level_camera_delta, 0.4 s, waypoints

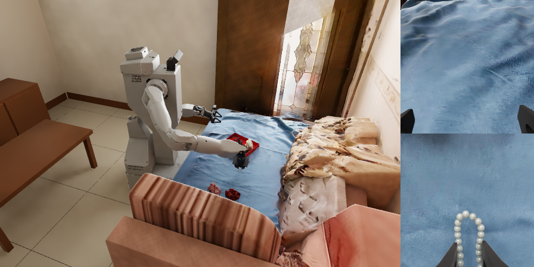R 283 1258 1408, 9 95 30, 95 1 -31, 21. L 178 1229 2024, 93 34 -13, -15 2 -99, 89. Base. Camera 1302, 0 56 83, 100 0 0

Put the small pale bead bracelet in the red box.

R463475643499494498494 L500500500 B500500500
